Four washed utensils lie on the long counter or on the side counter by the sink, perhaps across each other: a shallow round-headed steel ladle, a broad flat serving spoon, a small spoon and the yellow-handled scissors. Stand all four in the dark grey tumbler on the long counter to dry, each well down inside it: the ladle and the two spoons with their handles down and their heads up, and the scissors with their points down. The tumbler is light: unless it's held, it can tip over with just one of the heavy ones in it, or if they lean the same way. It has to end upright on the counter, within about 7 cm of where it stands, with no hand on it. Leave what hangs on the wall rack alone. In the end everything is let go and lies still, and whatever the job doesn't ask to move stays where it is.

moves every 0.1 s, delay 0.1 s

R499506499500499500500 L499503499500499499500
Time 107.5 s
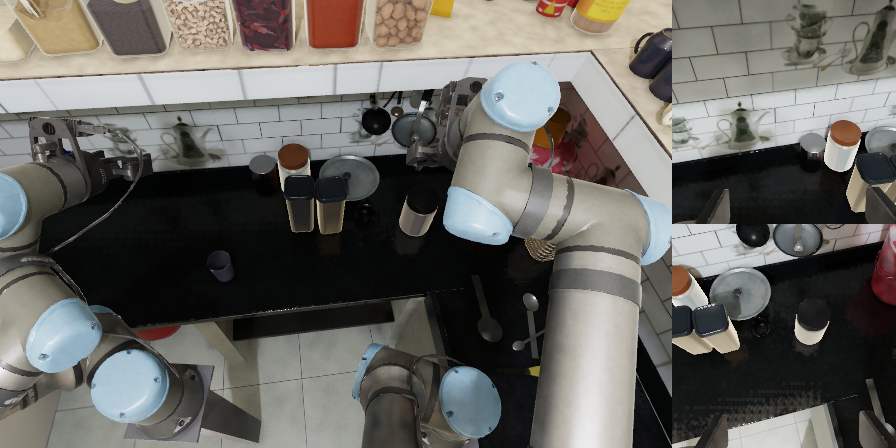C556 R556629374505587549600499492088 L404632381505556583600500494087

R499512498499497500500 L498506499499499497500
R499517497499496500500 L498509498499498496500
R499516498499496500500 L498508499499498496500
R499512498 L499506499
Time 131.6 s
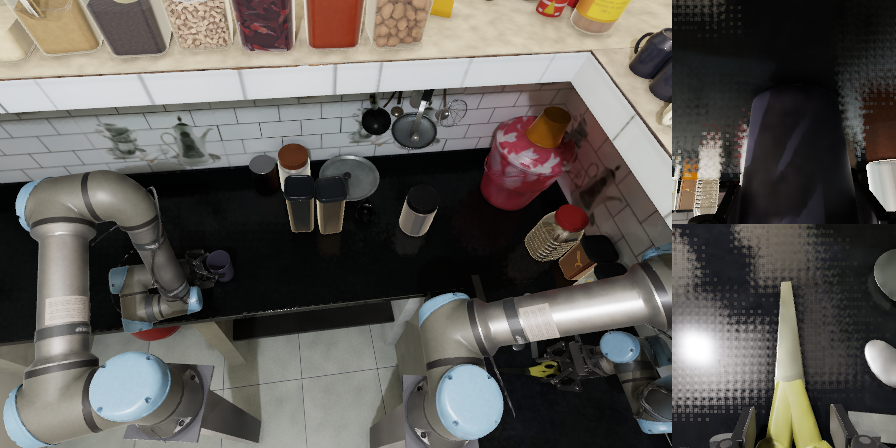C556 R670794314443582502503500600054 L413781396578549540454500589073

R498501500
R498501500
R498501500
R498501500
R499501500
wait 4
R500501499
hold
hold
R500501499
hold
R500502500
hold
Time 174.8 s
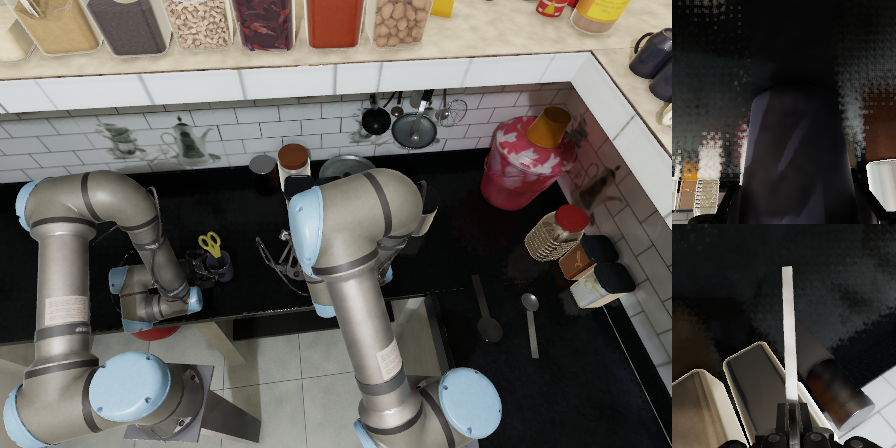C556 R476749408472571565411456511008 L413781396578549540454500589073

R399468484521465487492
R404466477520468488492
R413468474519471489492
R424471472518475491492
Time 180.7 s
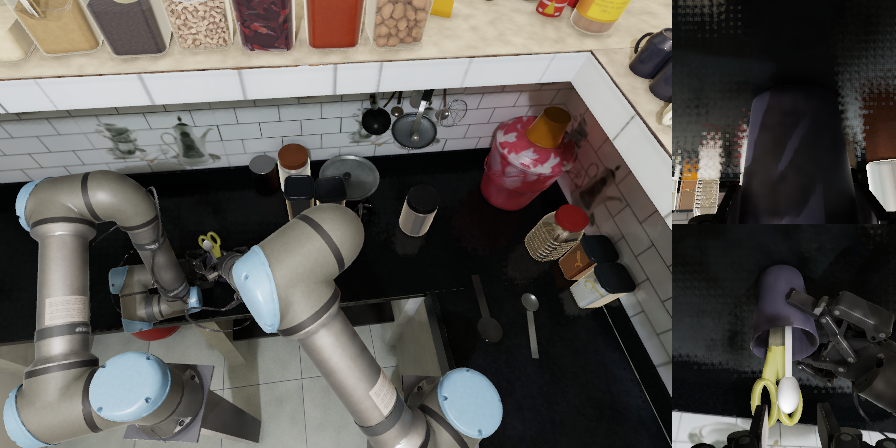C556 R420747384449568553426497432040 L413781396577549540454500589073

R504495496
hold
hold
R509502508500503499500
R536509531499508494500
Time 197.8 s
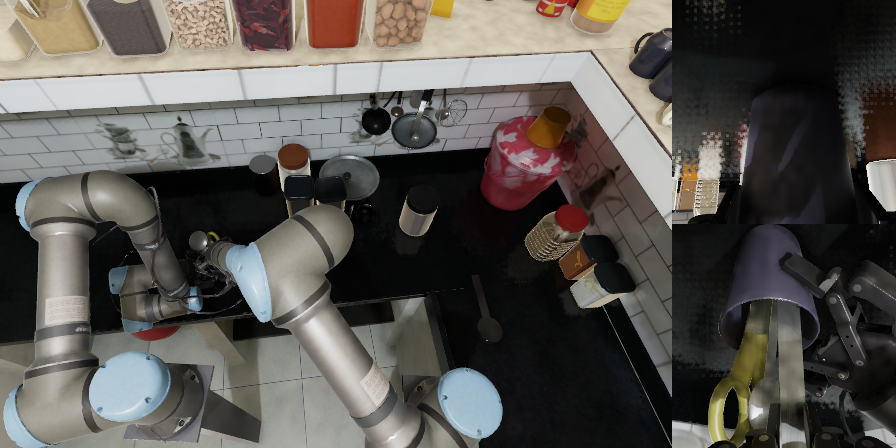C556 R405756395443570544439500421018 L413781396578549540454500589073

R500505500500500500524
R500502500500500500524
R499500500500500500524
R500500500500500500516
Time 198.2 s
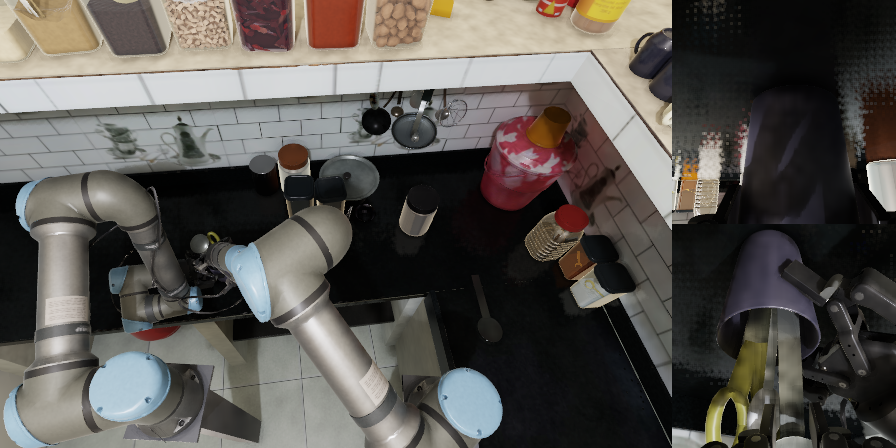C556 R405758395444571543439500421026 L413781396578549540454500589073

hold
hold
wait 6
R506494495
R513488491
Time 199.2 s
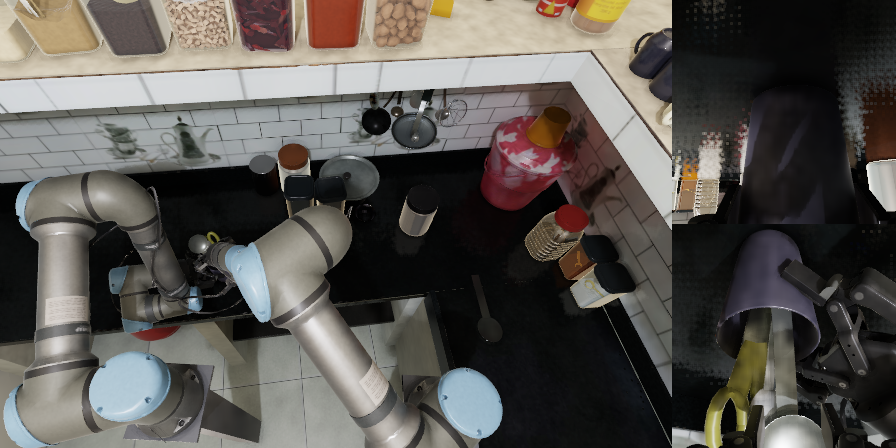C556 R405758395444571543439500421042 L413781396577549540454500589073

R521480485
R524476484
R527473481500500500505
R528471480500500500505
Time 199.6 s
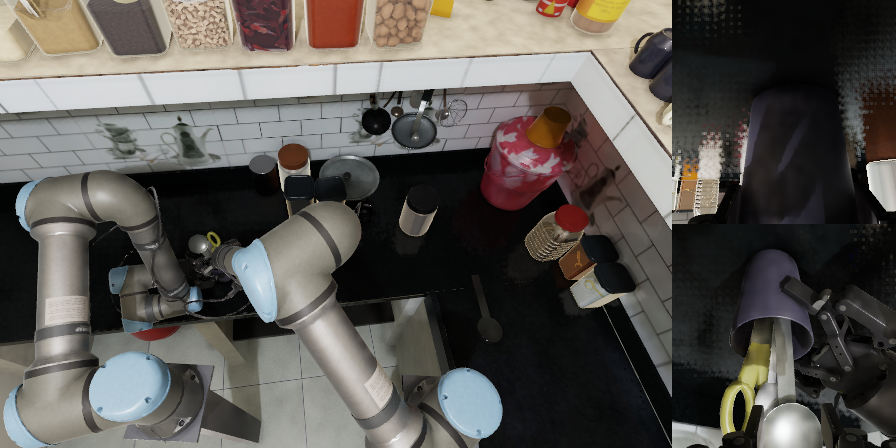C556 R412752390444571543439500421042 L413781396577549540454500589073

R524476483500500500507
R518481487
R509490494
R503495497
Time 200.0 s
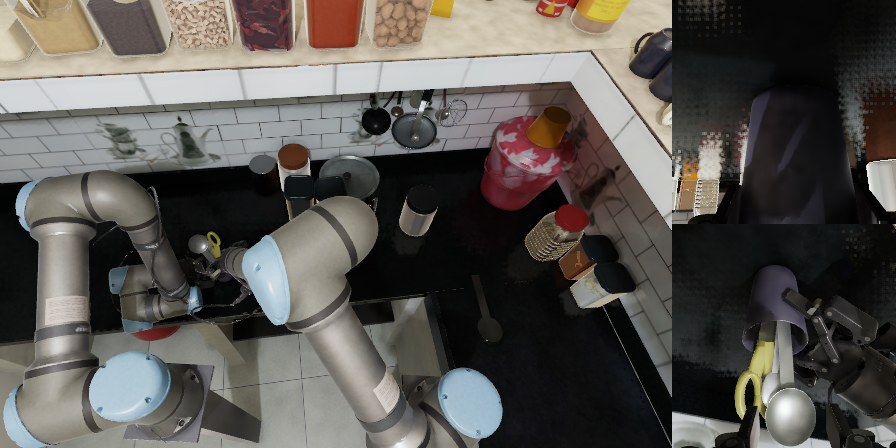C556 R420744384444571543439499421049 L413781396578549540454500589073

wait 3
R505501505499501501500
R521506517496507502500
R546514535490515503500
R572523549484524505500
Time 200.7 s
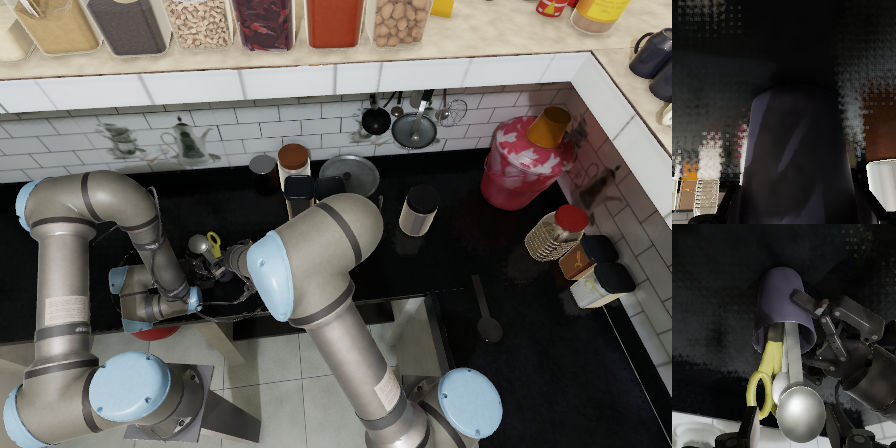C556 R425744387445571544435496424049 L413781396578549540454500589073

R593528556480531507500
R611530556477537509500
R624531551475542511500
R632530542474546514500
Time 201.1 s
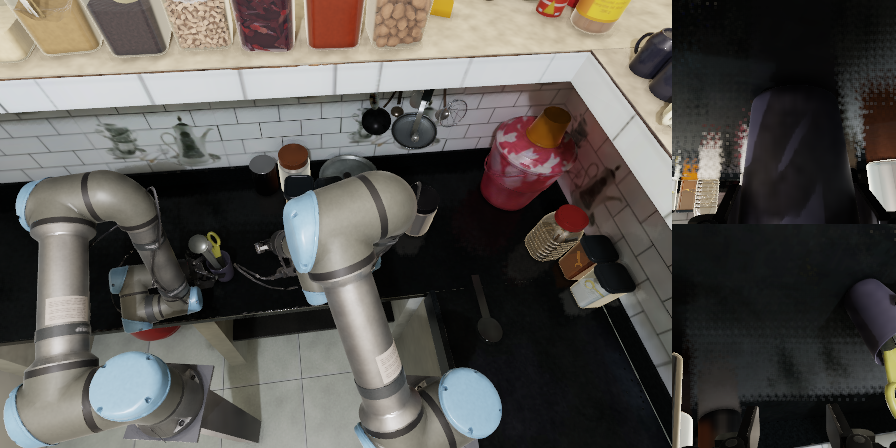C556 R460754405455577545413474459049 L413781396578549540454500589073

R634528530474548516500
R630525517475548517500
R621522504477547517500
R608517495480544517500
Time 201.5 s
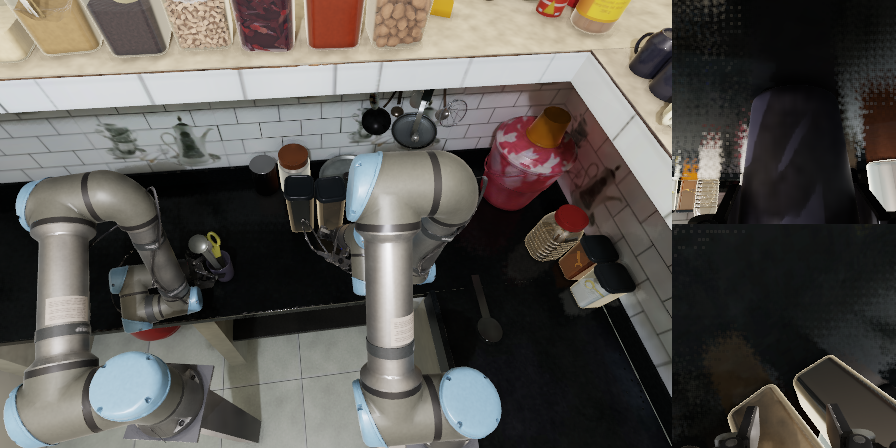C556 R508764413465583544416452524049 L413781396578549540454500589073

R591513489483540516500
R573510487486534515500
R553507487489526511500
R532504491494516507500
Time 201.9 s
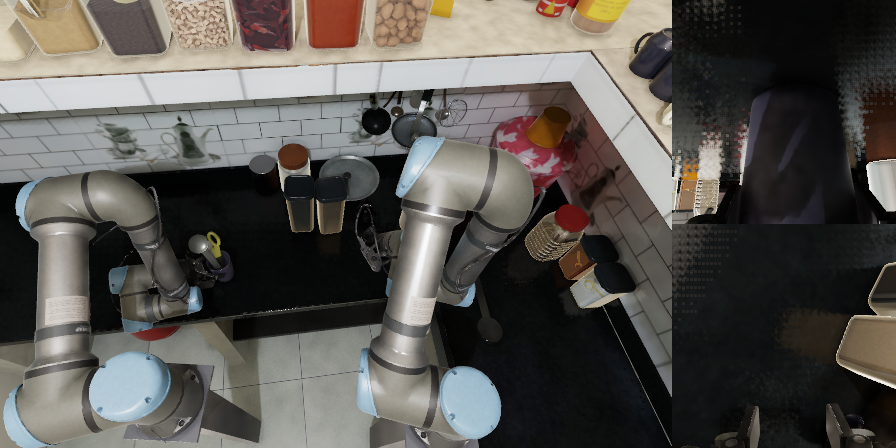C556 R539768409469585543449447568049 L413781396578549540454500589073

R513502496497507503500
R503500499
hold
hold
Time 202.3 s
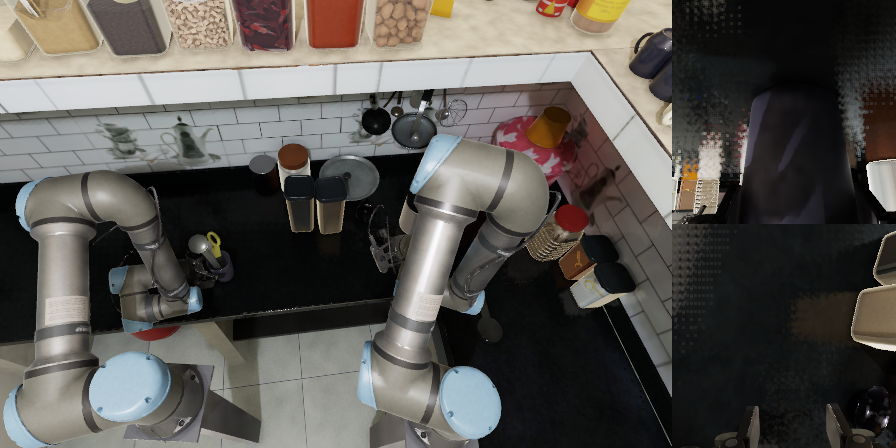C556 R545769407469585543459448575049 L413781396578549540454500589073

hold
R505501500500502501500
R521504501498509503500
R544508500495519505500
R566512497491529508500
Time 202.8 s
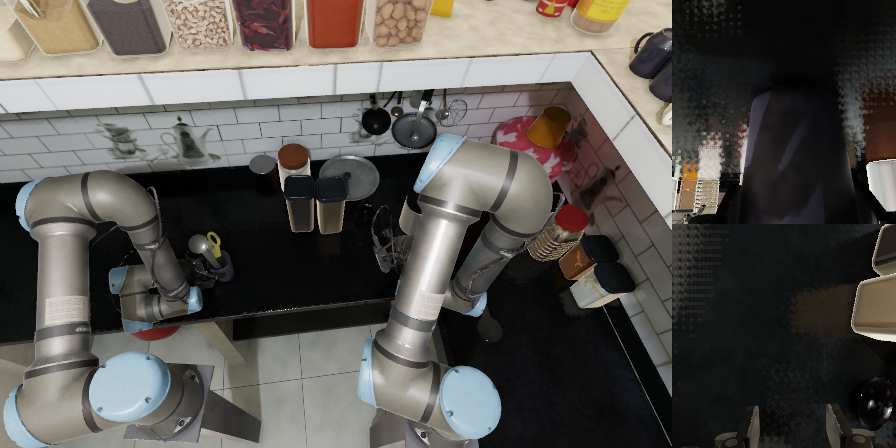C556 R547769407470585543462447576049 L413781396578549540454500589073

R584515490489538511500
R597518482488545514500
R604519473489550516500
R605520463489553518500
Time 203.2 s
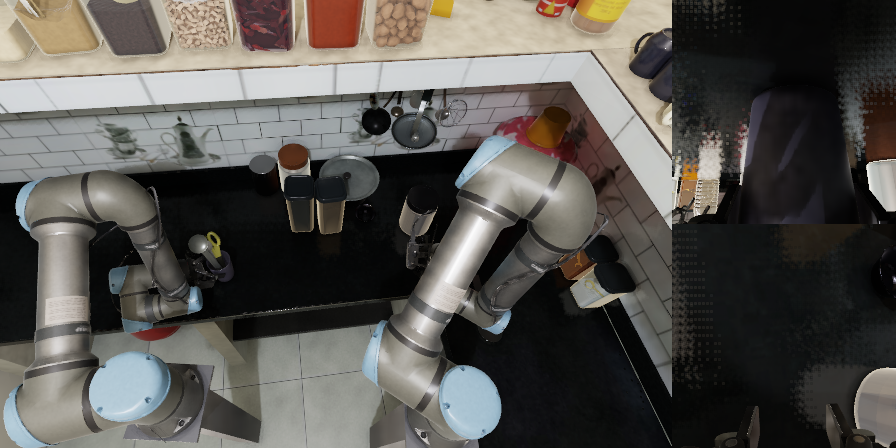C556 R580774402480587545513457589049 L413781396578549540454500589073

R602520454490554519500
R596519447491554520500
R585517442493553519500
R573515441494550518500
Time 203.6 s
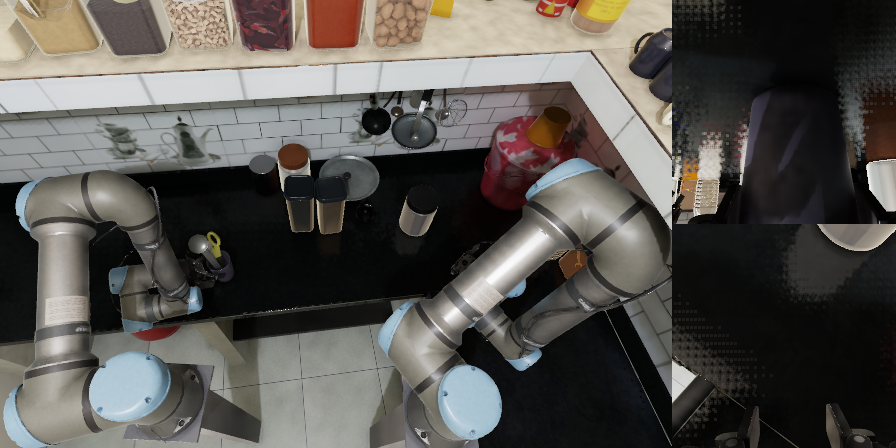C556 R616781384490588546575477562049 L413781396578549540454500589073

R559513444495544516500
R547511452497537514500
R532509462498528510500
R519506475499517507500
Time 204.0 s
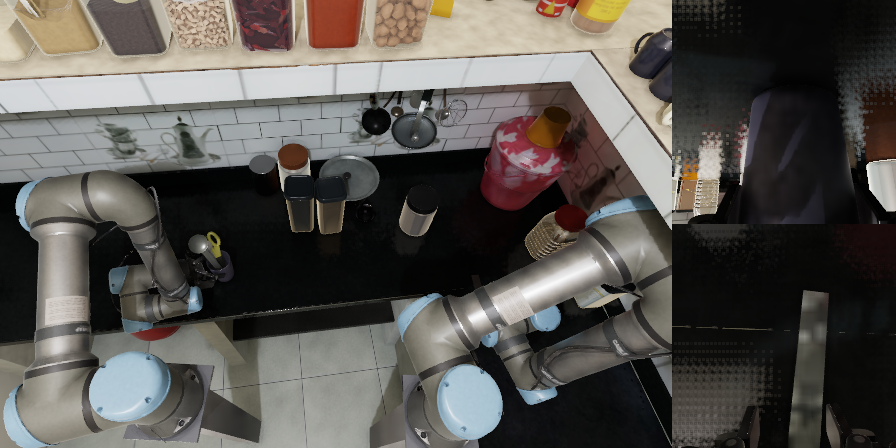C556 R636785364497589545599496514049 L413781396578549540454500589073

R507503489500507503500
R501501497
hold
hold
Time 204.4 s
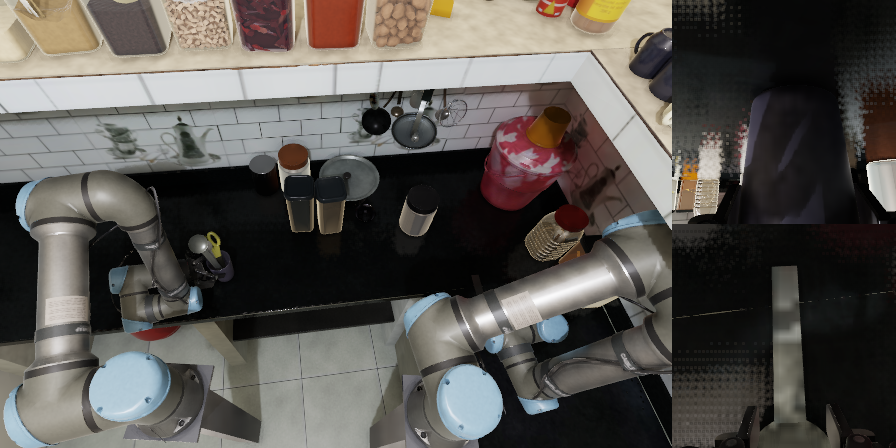C556 R640786359498589546600500504049 L413781396578549540454500589073

hold
R499509505
R499526514
R498534518
R498524512
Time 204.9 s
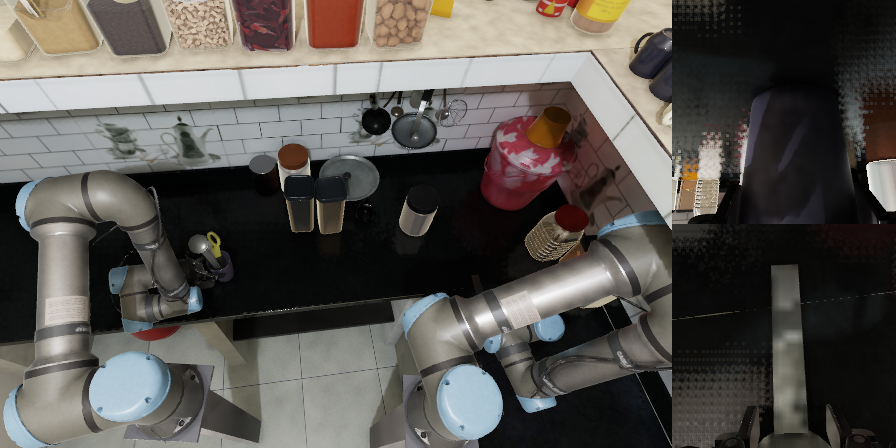C556 R639791362498589546600500503049 L413781396578549540454500589073

R499508504
hold
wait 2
R501501500499500500494
R500501500499500500494
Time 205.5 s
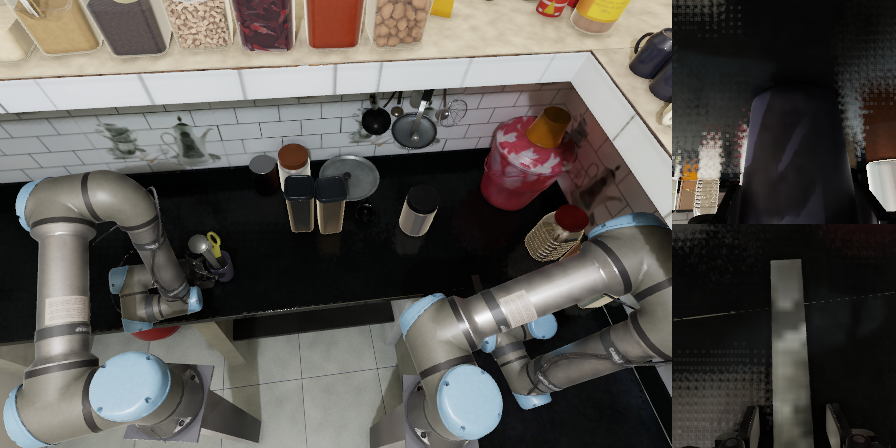C556 R639795364498589546600500503049 L413781396578549540454500589073

R500501500500500500495
hold
R500501500
R500502500
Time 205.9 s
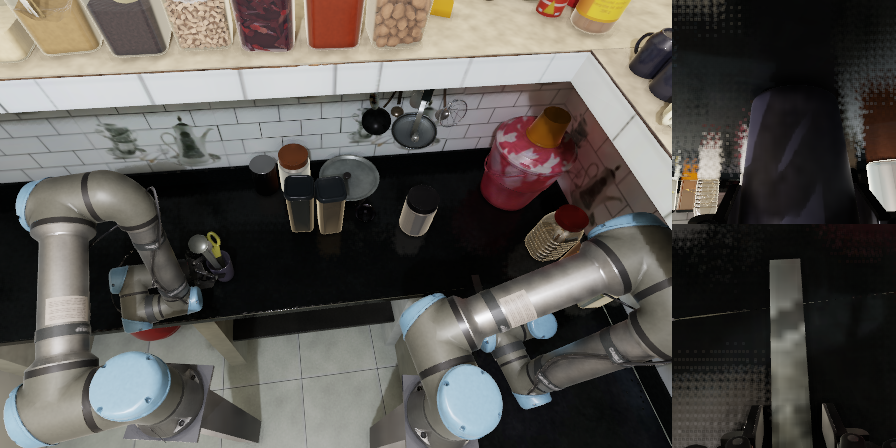C556 R639796364498589546600500503044 L413781396578549540454500589073

R500502500
R500502500
R499502500
R500502500
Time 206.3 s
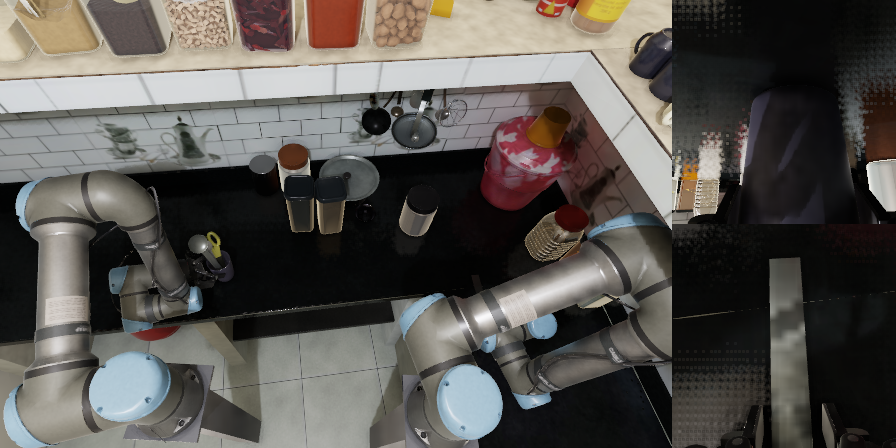C556 R639796364498589546600500504044 L413781396578549540454500589073

R500502500
R500500500
R500500500
R500499500
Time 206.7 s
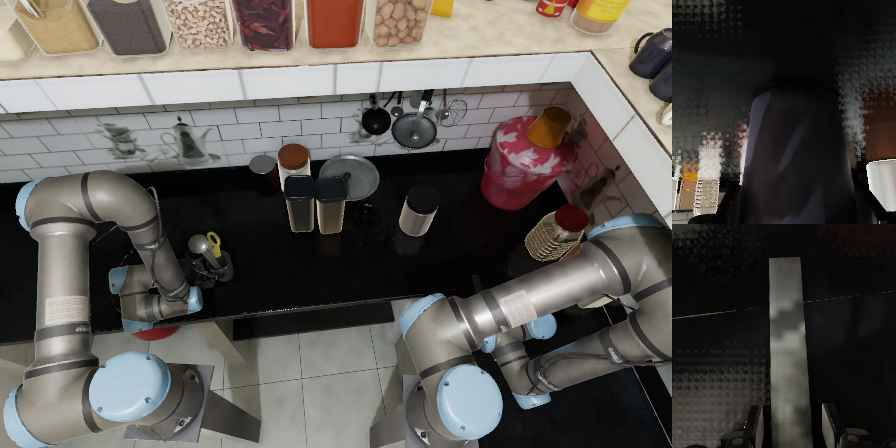C556 R639796364498589546600500504044 L413781396578549540454500589073

hold
hold
hold
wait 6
R500500500500500500460
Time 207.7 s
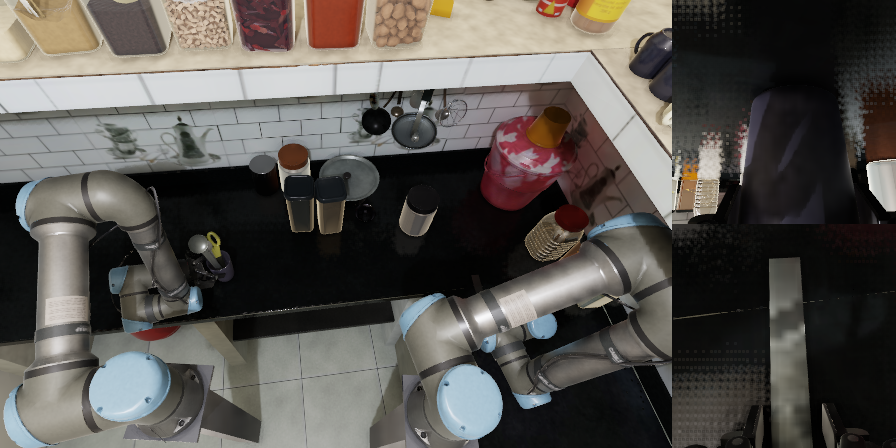C556 R639796364498589546600500503044 L413781396578549540454500589073

R500500500500500500460
R500500500500500500460
R499500500500500500471
R499500500500500500473
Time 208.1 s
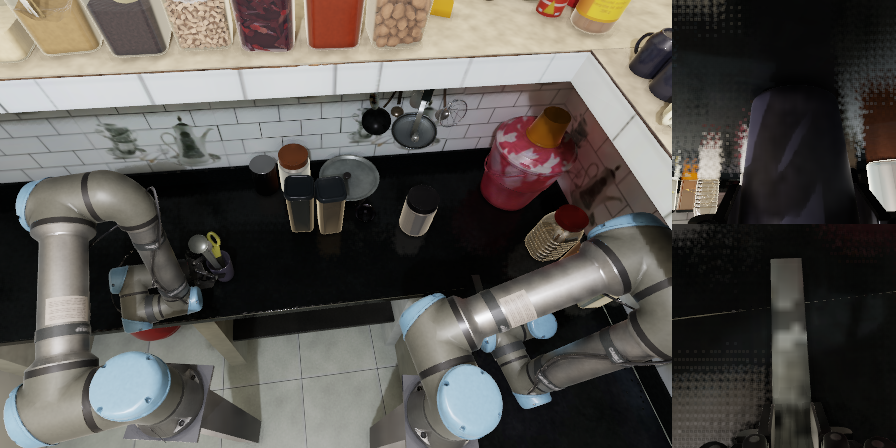C556 R639796364498589546600500503027 L413781396578549540454500589073

R499500500500500500473
R500500500500500500473
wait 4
R500486502
R500472504
